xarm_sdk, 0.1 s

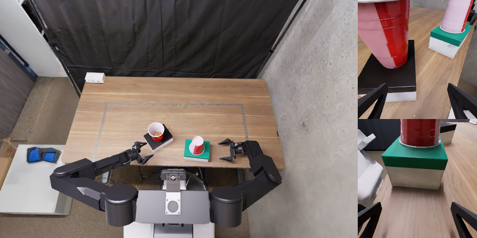R 379 -286 48, 0 94 -33, 100 0 0, 97. L 360 175 112, 50 -79 -35, -85 -53 1, 87. Camera -81 -23 1340, 47 1 -88, 2 -100 0
right.set_servo_cartesian([378.7, -285.8, 47.9, 179.3, -70.9, 90.9])
right.set_gripper_position(827)
left.set_servo_cartesian([360.0, 175.4, 111.6, 178.9, -69.6, -56.7])
left.set_gripper_position(742)

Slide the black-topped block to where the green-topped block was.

right.set_servo_cartesian([378.6, -285.8, 47.8, 179.3, -70.9, 90.8])
right.set_gripper_position(830)
left.set_servo_cartesian([367.0, 208.0, 86.6, 178.3, -69.2, -54.7])
left.set_gripper_position(751)
